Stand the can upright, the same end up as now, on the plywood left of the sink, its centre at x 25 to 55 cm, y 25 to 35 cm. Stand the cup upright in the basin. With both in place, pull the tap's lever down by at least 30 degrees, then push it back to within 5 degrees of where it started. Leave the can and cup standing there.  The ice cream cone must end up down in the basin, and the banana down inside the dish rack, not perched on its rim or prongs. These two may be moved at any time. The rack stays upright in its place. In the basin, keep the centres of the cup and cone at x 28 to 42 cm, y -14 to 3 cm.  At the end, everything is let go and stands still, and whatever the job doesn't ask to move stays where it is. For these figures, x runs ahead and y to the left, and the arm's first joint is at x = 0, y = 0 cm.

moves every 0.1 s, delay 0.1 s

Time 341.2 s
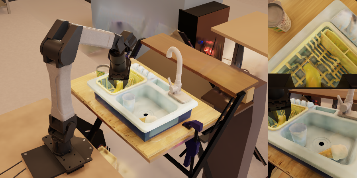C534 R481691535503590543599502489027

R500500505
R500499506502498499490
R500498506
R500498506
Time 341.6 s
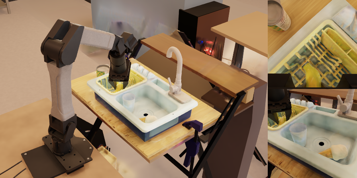C534 R481691535503590543599502489027

R499499505
R499499504
R499499503
hold
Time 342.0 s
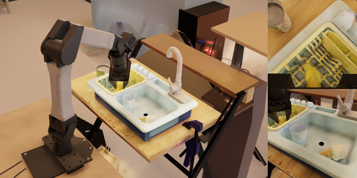C534 R481691536503590544600502490027

hold
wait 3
R502499502501500500515
R503498504501500500515
R503489504501500500514
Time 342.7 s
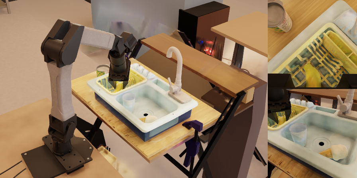C534 R481691536502590544600502491043

R504479505
R505463505
R507454506503501497500
R517446499505507490500
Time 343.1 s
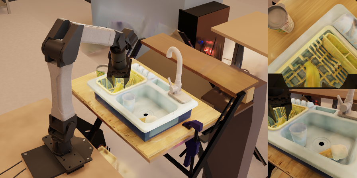C534 R481685536500591542600504491040

R527440492507513484500
R539448479509521475500
R549457471511528468500
R554473461511533467500
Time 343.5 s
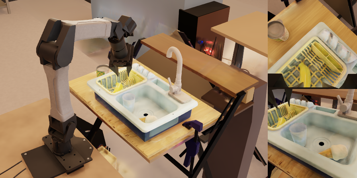C534 R490669538525581553597484480040

R551491451506536471500
R551499450505537473505
R551498450506537472505
R547494450506536473500
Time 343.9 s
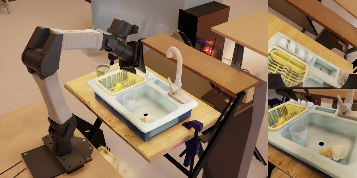C534 R507667530565558549576459449045

R542493450506534475500
R531495456504528482500
R521498461502523488500
R511501471499516494500
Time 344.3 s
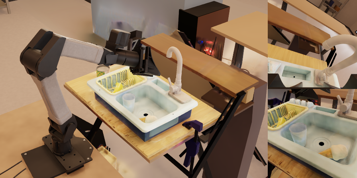C534 R519664521587535534548450428045

R506504478498511498500
R503506483498508500500
R502507485498506500500
R502506486498505500500
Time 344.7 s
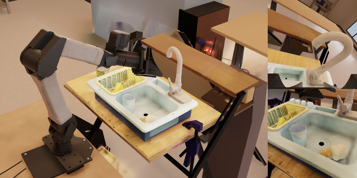C534 R520664519590533529543449426045

R502506487498505500500
R501504490499504500500
R501502494
R500500497
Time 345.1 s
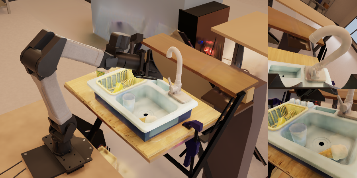C534 R521665516591534525541447425045

hold
hold
hold
R509501502
R519503504500499500500
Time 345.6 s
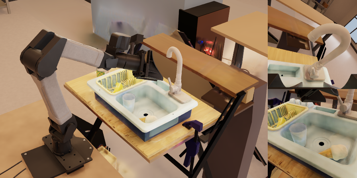C534 R521665516591533524539447425045

R524507506
R525507512499496500500
R524498517501495498500
R523493518502495498500
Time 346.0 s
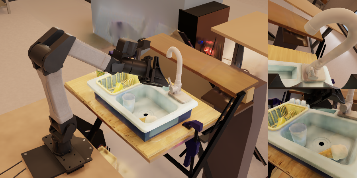C534 R528672514591536521539446425045

R516490515502495498500
R511488513502496498500
R507487513502496498500
R507487512502496497500
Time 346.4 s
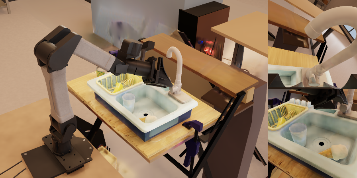C534 R530672515591536522539446426045

R507487512502496498500
R506488511502497498500
R505491509501497499500
R502496505
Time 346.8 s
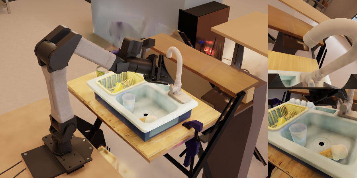C534 R532669517591534524540447425045

R501500503
hold
hold
hold
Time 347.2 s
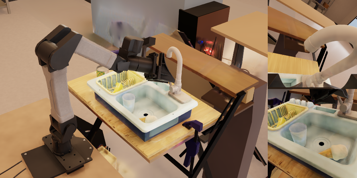C534 R532670518590534525541447426045

hold
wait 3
R499501502500500500482
R498503504500500500482
R496506507499498501495
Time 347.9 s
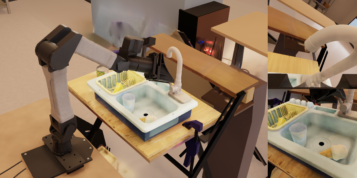C534 R532670518590534525541446426021

R494508510499497501506
R493509513499497502500
R491511516498496502500
R492510516499496502500
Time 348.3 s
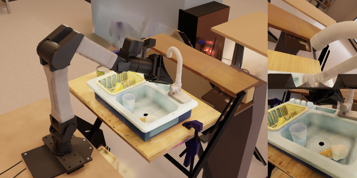C534 R531672520589536526543446428026

R492509514499496502500
R494506510
R495503508
R495502507
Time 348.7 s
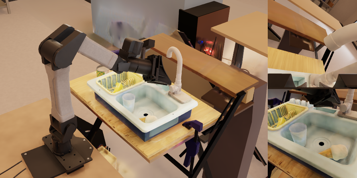C534 R531674522589538527545446429026

R495502507
R495502506
R496502506
R496502505
R498502503
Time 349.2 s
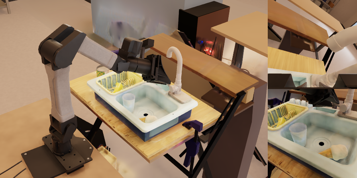C534 R530674523588538528546446430026

R499502501
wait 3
R501499497501501499500
R502496494501502499500
R504493490501503498500
R505490488502504498500
R506488487503504497500
R507485484503504497500
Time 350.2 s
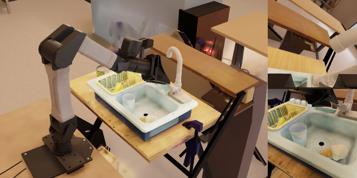C534 R530674523588538528546446430026

R507483483503505496500
R506481485504504496500
R504480487504503496500
R504479486504504496500
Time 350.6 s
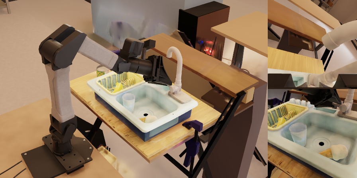C534 R531674521589538527545446429026

R504481487503504496500
R504483487503504496500
R504484487503504496500
R504484487503504496500
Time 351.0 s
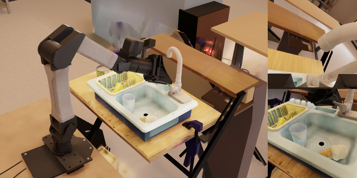C534 R531673521589537528545447428026

R503485487502504496500
R503485488502504496500
R503487489502504497500
R501494491501503498500
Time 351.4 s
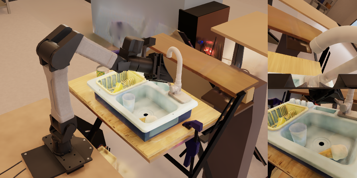C534 R532669519590534527542447426027

R500500495
R498503498
R498505499
R498505499
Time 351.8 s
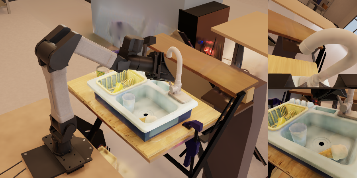C534 R533668518591532525540447425027

R498504500
R498502501
R499501502
R499500502
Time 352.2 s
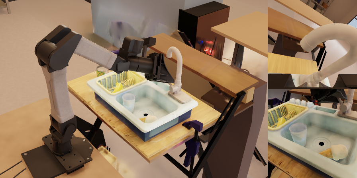C534 R533669517591533525540447425027

hold
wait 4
R500500502500500501519
R500501502500500501519
R493499501500500501508
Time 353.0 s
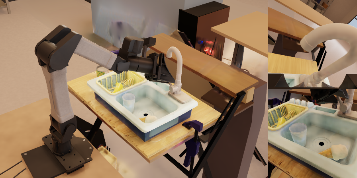C534 R533669517591533525540447425048

R486498500
R478495497500501501515
R473494496500501501515
R475493494500502501519
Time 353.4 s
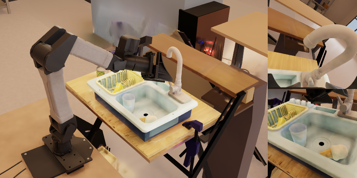C534 R527667517591533526541447426062

R478494493500502501512
R487498495500502501506
R494502497
R498506498
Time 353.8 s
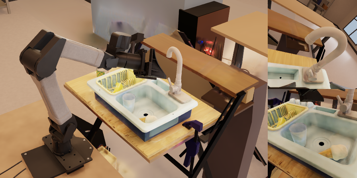C534 R522663516591532526540448425074

R498507499
R498507499
R498507499
R498506499
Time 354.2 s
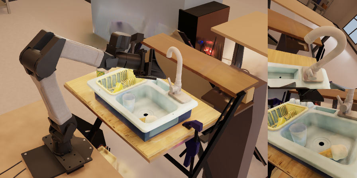C534 R522664515591533525540448425074

R499504500
R500504500
R500502500
R500502500
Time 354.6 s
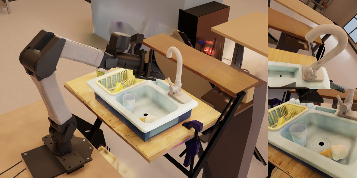C534 R521665515591533524539448425074

R500502500
hold
hold
hold
